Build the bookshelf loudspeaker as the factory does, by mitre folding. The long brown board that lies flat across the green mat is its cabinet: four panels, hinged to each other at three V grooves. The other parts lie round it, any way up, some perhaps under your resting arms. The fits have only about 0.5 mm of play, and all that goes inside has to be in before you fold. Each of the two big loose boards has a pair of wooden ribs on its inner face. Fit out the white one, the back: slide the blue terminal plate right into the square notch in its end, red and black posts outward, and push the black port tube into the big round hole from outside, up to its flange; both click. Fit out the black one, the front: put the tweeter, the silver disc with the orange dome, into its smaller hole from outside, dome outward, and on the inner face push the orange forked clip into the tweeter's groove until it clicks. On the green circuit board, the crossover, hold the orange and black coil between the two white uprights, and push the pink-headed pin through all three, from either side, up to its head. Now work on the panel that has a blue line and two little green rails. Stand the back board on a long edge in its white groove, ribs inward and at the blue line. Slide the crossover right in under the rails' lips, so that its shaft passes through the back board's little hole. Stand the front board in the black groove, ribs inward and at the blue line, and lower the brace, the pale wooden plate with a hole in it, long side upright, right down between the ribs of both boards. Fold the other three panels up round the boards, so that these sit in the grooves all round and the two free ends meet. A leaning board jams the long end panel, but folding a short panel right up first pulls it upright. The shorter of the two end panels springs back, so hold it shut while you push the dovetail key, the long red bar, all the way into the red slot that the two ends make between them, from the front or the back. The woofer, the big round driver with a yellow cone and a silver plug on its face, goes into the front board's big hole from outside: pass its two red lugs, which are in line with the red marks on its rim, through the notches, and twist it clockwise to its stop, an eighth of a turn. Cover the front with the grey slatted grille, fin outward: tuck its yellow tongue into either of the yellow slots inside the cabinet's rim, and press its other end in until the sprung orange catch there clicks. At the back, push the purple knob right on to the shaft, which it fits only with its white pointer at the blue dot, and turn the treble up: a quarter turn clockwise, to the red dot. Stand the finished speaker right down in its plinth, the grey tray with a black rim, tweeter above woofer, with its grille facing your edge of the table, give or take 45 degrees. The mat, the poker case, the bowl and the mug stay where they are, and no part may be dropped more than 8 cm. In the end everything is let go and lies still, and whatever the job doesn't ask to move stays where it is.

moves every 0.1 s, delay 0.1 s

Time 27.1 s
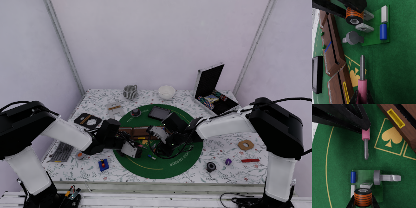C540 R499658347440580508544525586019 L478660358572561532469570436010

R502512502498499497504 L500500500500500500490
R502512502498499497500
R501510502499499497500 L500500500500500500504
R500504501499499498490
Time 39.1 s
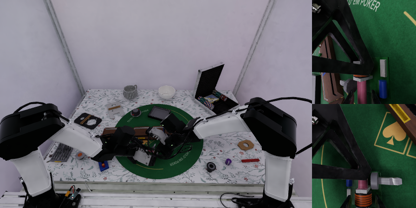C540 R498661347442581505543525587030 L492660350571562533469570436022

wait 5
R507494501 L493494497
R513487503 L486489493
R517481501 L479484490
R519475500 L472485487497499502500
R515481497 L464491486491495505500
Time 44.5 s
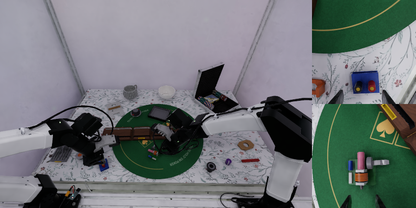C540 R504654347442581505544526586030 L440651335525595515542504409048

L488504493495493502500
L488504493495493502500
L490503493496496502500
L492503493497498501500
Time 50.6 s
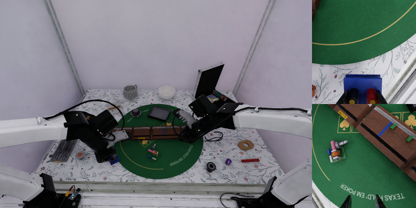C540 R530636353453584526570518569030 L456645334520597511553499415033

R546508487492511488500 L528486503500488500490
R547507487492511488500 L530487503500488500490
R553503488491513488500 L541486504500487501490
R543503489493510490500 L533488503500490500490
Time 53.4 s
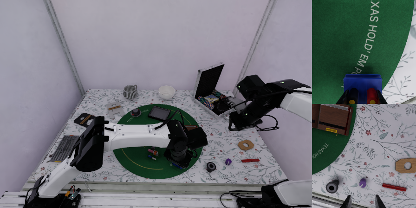C540 R580622352491596527596501527030 L524656334513597520587499450033

L500500504
L500503504
L500506504
L500505504
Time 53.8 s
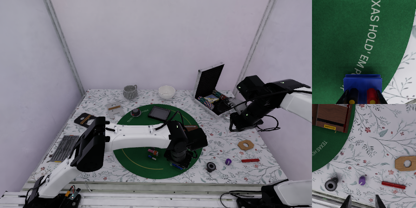C540 R581622351492596526596501527030 L524657334513597520587499451033

L501501504
L501499504
L501499504
L500499504
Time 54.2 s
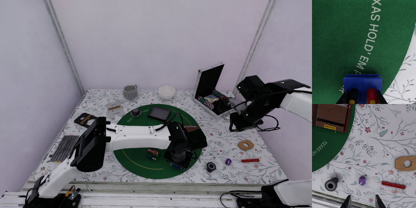C540 R581622351492596526596501527030 L524658334514597520587498451033

L500499504
L500499503
L500499502
hold
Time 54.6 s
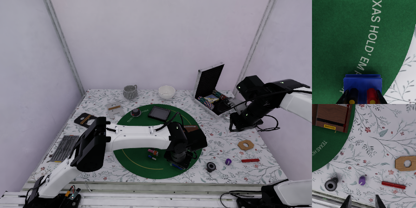C540 R581622351492596526596501527030 L524658334514597521587499451033

hold
hold
hold
L500502501
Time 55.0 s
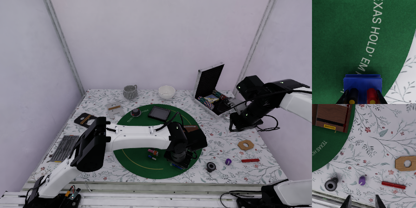C540 R581622351492596526596501527030 L524658335513597522587499451033

L500504501499501500490
L500506501
L499508501
L499509501
L499510501
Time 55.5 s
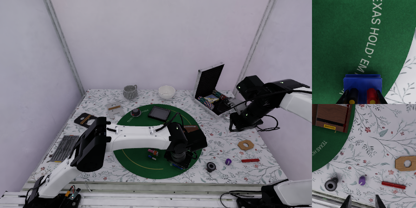C540 R581622351492596526596501527030 L524659335514596522587499451033

L499508501
L499506500
L499504501
L499503500
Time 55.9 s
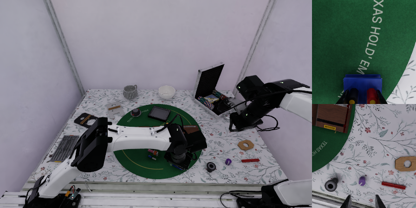C540 R581622351492596526596501527030 L524660335514596522587499451033

L499503500
L498503500
L498503500
L499502500
L500500500500500500490
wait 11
L500500500500500500516
L500500500500500500516
L500500500500500500513
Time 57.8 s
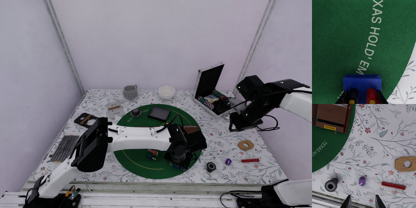C540 R581622352492596526596501527030 L525660335514596522587498451041

hold
hold
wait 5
R487506496497504503518 L498492496
R473512493494508507518 L497483493
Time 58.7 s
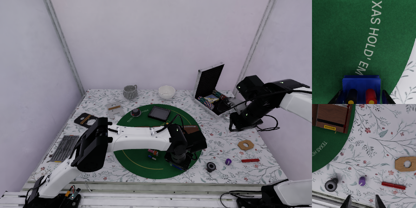C540 R581622352492596526596501527036 L525660335515596522587498451048

R462519490490512508512 L491476494
R456524488487515509500 L487470496
R465522488488515508500 L489467498
R466523487487517507500 L479463500500499498500
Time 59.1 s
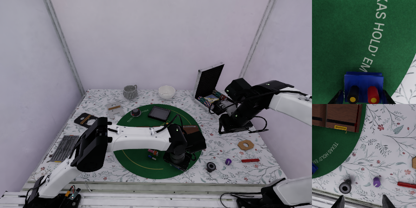C540 R569627350488598518598509518048 L521660334510597521587502451048

R465523485487519507500 L474459504500498497500
R468523485487516505500 L474462506500498496500
R468524484487516504500 L471461510501497495500
R470523484487517503500 L468464511501498494500
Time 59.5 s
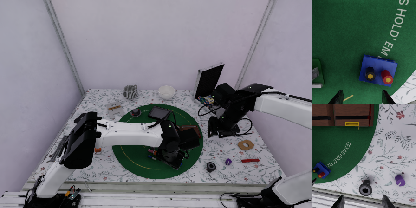C540 R559631348484598511599515503048 L512654335507597521588503453048

R469523484486516502500 L465468510500498494500
R468523483486516501500 L466466512501499493500
R468522484486517501500 L469465513501499492500
R467518486487517501500 L469467513501499492500
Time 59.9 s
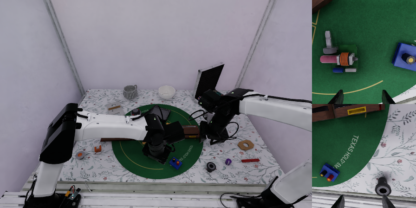C540 R551638344485599502598515490048 L499651337505598520590505456048

R465515487488517501500 L468469512501499492500
R465515488488517500500 L467470511501499493500
R466515486488517499500 L467471511502499493500
R468515485487517497500 L467472511502499493500
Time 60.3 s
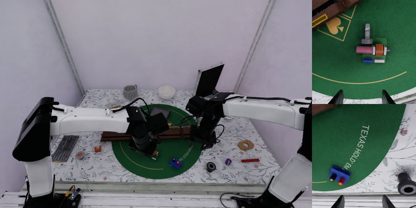C540 R541643342485599493596513474048 L486646340505598519591503459048

R470515484487516496500 L465473511502500494500
R471515483487516495500 L465474511502500494500
R476514482488514495500 L464474511502500494500
R480512483489513495500 L462475510501500495500
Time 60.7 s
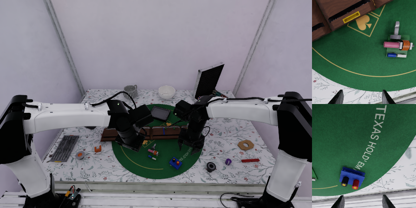C540 R531648340486598486592507460048 L473641344506598520593502463048

R483510485490512495500 L462476509501500496500
R490506487492508496500 L460477508501501496500
R496503489494505497500 L458479506500501497500
R501501489495503497500 L458480505500501498500
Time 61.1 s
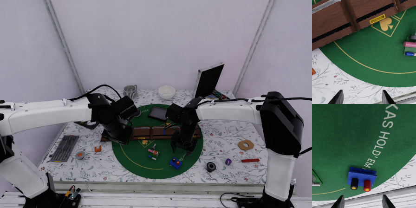C540 R525651338487597481587502451048 L459635348508597521594499467048

R502500489496502497500 L458479505
R503500490496501497500 L458480505501502498500
R503500489496500497500 L458481504500502498500
R504500490497500498500 L457481504501501498500
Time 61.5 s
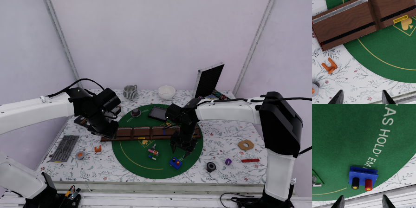C540 R524651338486597480586502450048 L445631351508597522595499470048

R504501492497500498500 L458482503
R504501495 L460483502501503499500
R504501496 L474487499500504499500
R503501498 L480488499500504498500
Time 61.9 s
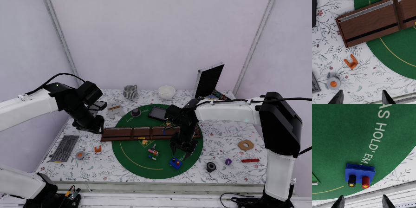C540 R524651336487597478586500450048 L433627354507597523596499474048

R502501499 L484489499501504498500
R502501499 L482487500502503498500
R502501499 L483486501503502498500
L490487499502503497500
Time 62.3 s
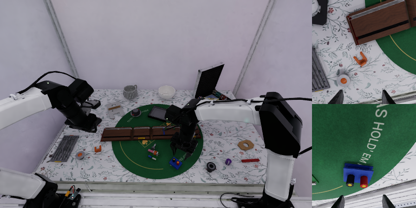C540 R525651336488597478586499450048 L426626355507597522596499474048

L492488499502503497500
L494488500502503497500
L494487501503503497500
L494487502503502497500
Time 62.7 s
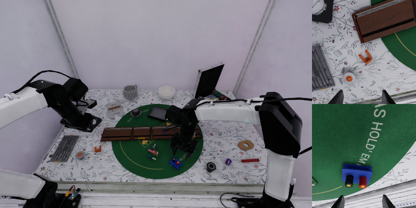C540 R525651335488597477586499450048 L422626355506598521596499473048

L495486502504502497500
L495485502504502497500
R499499501 L498485502504502497500
R499499501 L500485502504502497500
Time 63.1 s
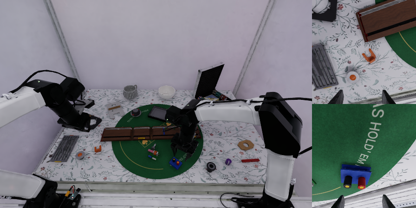C540 R525652335489597477586498450048 L419626355506598520596499474048

R499499501 L502486502504502497500
R499499501 L503486502505502496500
R499499501 L503485503505502496500
R499499501 L503486503505502496500
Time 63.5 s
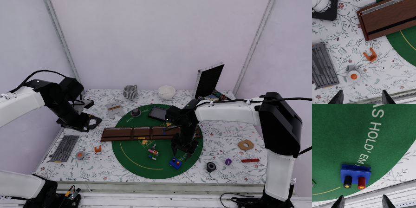C540 R525652335489597477586498450048 L419625354507598520596499473048

L503487503504501497500
R499499501 L503491502503501498500
L502496501
hold
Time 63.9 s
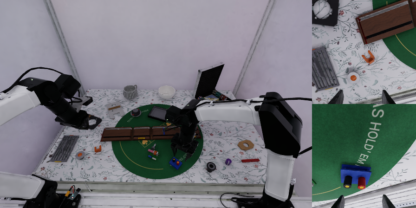C540 R525652335489597477586498450048 L420622355510597524596497472048

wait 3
R497499502501504500500
R494499502501509501500
R493499503501510501500
R492499502501513501500
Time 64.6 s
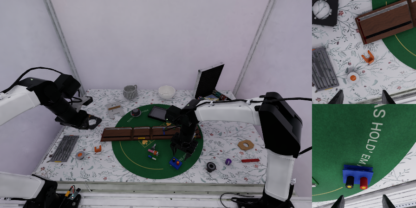C540 R525652336487597478585499447048 L420622355510597524596497472048

R490498502501515501500
R492499501500512501500
R494498500500508500500
R497499500500505500500
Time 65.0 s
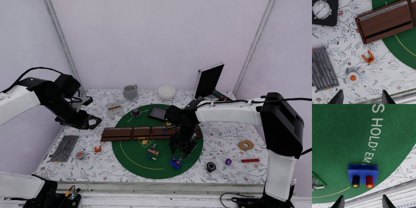C540 R523652336484597480578500438048 L420622355510597524596497472048

hold
hold
hold
R499506498
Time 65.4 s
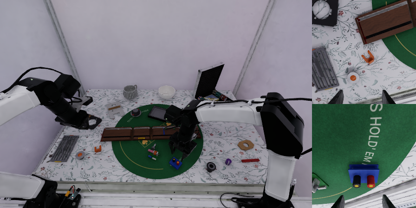C540 R522652336484597481576500435048 L420622355510597524596497472048

R499512497501501500500
R499514498
R497514499
R496511501502501500500
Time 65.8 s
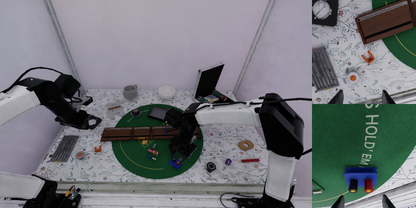C540 R522654335484597480576499435048 L420622355510597524596497472048

R496512501
R498513500
R499514500
R499515500
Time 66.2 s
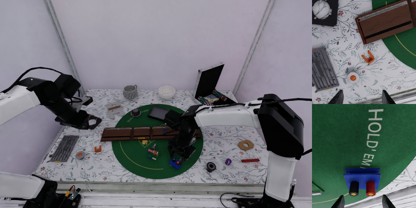C540 R521656334483597482575501434048 L420622355510597524596497472048

R500515500
R500513500
R501512501
R502511501
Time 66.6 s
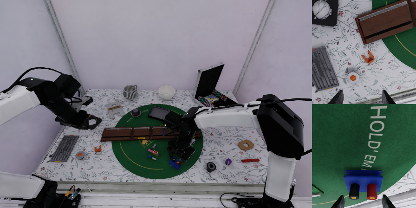C540 R520657334481597482575502434048 L420622355510597524596497472048

R502511501499500497500
R503511501499500497500
R503511500499500497500
R503510500499500497500
R502508501
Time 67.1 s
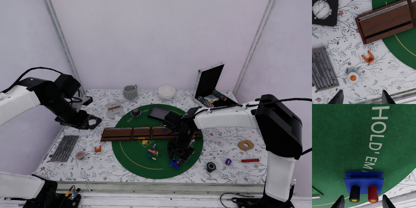C540 R520658334482597482575502434048 L420622355510597524596497472048

R502504501
hold
hold
hold
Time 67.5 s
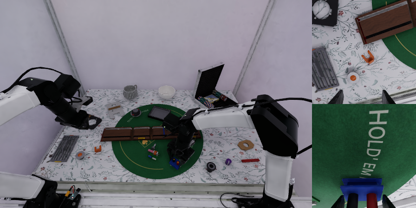C540 R521660334484597481575500434048 L420622355510597524596497472048

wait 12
R500499501500500500477
R500499501500500500477
R500500501500500500483
R499500500500500500492
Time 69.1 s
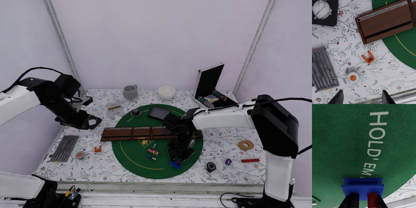C540 R521660334484597482575500434033 L420622355510597524596497472048

R499500500500500500492
R499500500500500500492
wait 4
R501492500 L501505512501497501540
R502485499 L502510523502493501540
R502480499 L504514537503490501533
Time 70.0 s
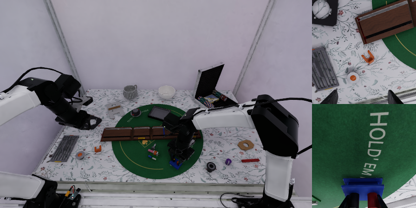C540 R521660335484597482575500434033 L420624356509597522596497473087

R503476498 L504514547506487501508
R503475497 L504510548508487501505
R503478497 L504508550510487501500
R503482497 L504508551511486501500
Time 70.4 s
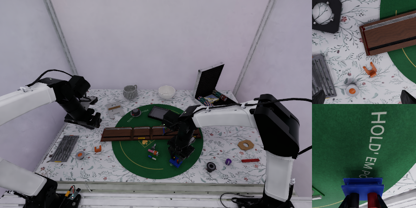C540 R521656335485597482575500434033 L421629365505597522598499481094

R503487497 L504509554511485501500
R503489497 L504511555511485501500
R502489498 L504511556511484501500
R501490498 L504510555511484501500
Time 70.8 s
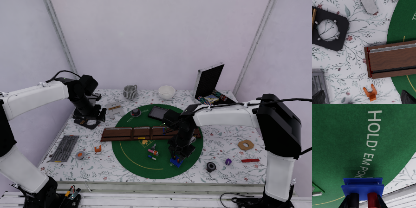C540 R521655334485597482575499434033 L423635378500597526600502492094

R500492498 L504510555511484500500
R499497498 L504510555511485500500
L503510554511485500500
L503510554511484501500
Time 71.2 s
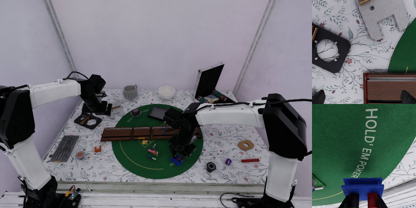C540 R522652334485597483575500434033 L425641392496595530600503505094

L502510554512484501500
L502510553512484501500
L501510553511484500500
L501509553511484500500
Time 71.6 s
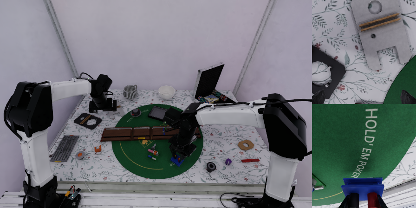C540 R522652334485597483575500434033 L426648408490593535598503519094

L501509551511484500500
L500505537510488501500
L499504532509489501500
L498502529508490501500
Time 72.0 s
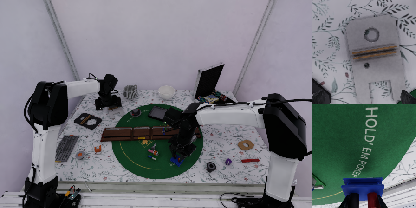C540 R521652334484597482575500434033 L428652419487591539596502528094

L498501531509490501500
L498503527507490501500
L497502519506492501500
L497499518506493501500
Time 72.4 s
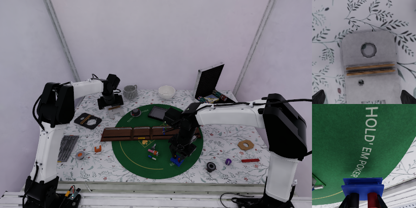C540 R521652334484597482575500434033 L428655426485590542594500534094

L497498515505494501500
L497498516505494501500
L497500515505494501500
L496501512504494502500
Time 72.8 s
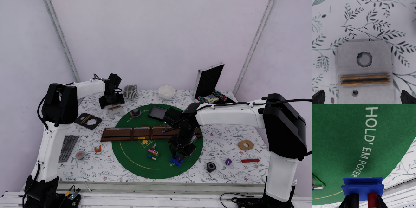C540 R521652334484597482575500434033 L429655430484589544593498537094

L496501512504494502500
L496499510504495502500
L496498507503496502500
L496497504502496502500
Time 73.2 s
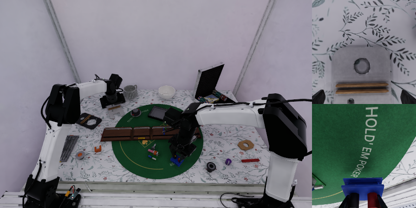C540 R521652334484597482575500434033 L429657432483588544592498540094

L496496504502497502500
L495497503502497502500
L494498502502497502500
L495499501501497502500
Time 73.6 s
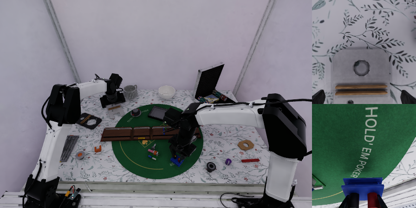C540 R522652334484597482575500434033 L429656433482587545591498541094

L497499501
hold
hold
L499504501
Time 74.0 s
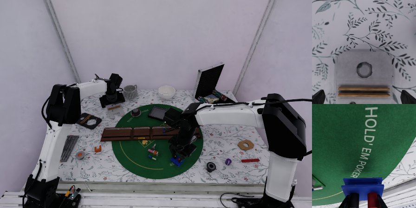C540 R522653334485597482575500434033 L428656433480587545590499543094

L500507502
L500510502
L500510503
L500509505
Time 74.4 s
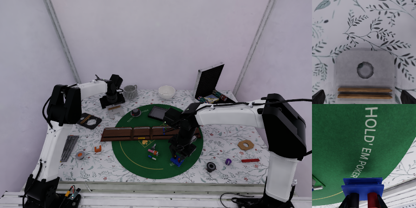C540 R522653334485597482575500434033 L428658433479587544590500543094

L500508507
L500508508
L500505508
L500501507
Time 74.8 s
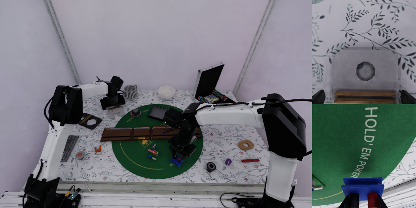C540 R522653334485597482575500434033 L428661433479588543590501543094

L500497507503501499500
L500496507503501499500
L500496507503501499500
L500496507503501499500
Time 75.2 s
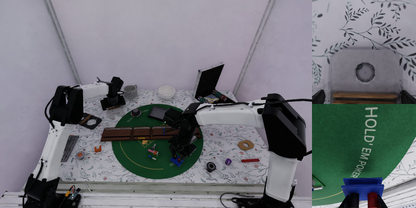C540 R522653334485597482575500434033 L428662433479588543590501543094

L499497506
L499497504
L499498503
L498499501
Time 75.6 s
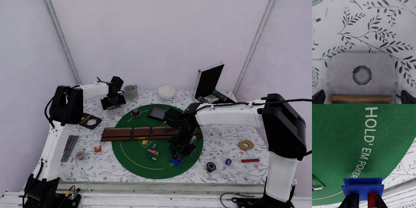C540 R522653334485597482575500434033 L428661435479587546590499543094

hold
hold
hold
hold
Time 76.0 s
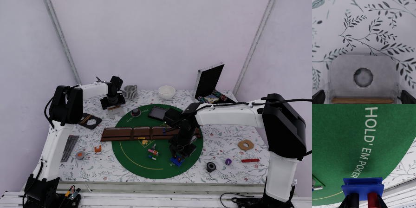C540 R522653334485597482575500434033 L427661435479587546590499543094

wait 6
L500502500
L499505502
L499506503
L498507504
L497509505
L498509505
L498508505
L499507504
